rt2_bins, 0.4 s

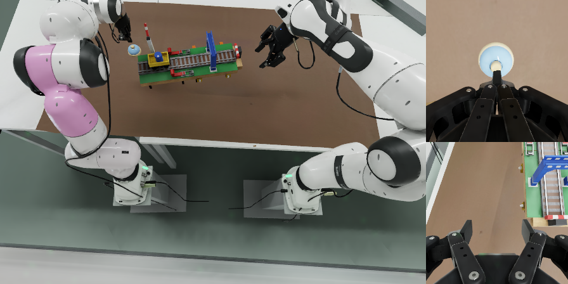R 391 -139 275, -10 50 -86, 98 22 1, 70. L 604 457 84, 1 -1 -100, 100 -2 1, 0. Camera -195 18 1042, 30 1 -95, 5 -100 1

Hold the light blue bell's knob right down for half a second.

0 128 129 128 129 128 128 52 128 128 128 128 128 128 255
